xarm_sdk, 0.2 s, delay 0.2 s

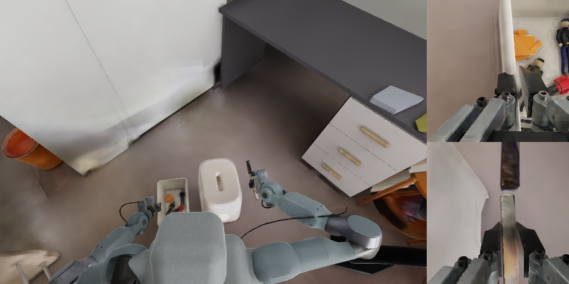R 430 -277 315, 50 10 -86, 18 -98 0, 15. L 355 279 109, 52 -15 -84, 6 -98 21, 8. Camera -6 -44 1542, 49 -1 -87, -1 -100 1
right.set_servo_cartesian([429.5, -277.5, 314.6, -179.7, -30.3, 10.4])
right.set_gripper_position(125)
left.set_servo_cartesian([355.2, 278.5, 109.3, 165.9, -29.7, 10.6])
left.set_gripper_position(65)

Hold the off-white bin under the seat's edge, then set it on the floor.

right.set_servo_cartesian([429.3, -292.7, 253.2, -180.3, -30.1, 13.4])
right.set_gripper_position(0)
left.set_servo_cartesian([352.7, 279.6, 104.8, 166.1, -29.4, 10.5])
left.set_gripper_position(0)
